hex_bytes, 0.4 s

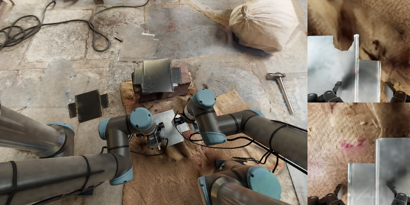R 150 759 189, -9 100 -4, -95 -10 -30, 78. L -15 757 136, 10 100 3, -95 10 -30, 77. Camera 780, -1 93 38, 100 1 0

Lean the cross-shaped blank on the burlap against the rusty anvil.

8438187478008008001D38008008008008008001D3
